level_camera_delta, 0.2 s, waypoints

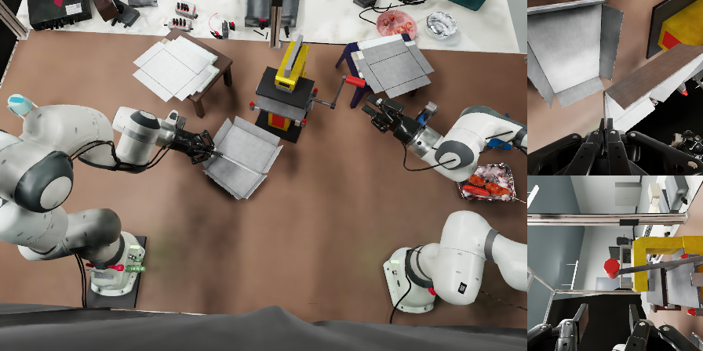R 342 917 578, -76 0 66, 0 100 0, 51. L -141 1113 491, 85 51 -12, 42 -52 75, 3. Camera 1286, 2 94 35, 100 -2 0

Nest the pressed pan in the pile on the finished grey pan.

R500500500500500500499 L459531477496514501497
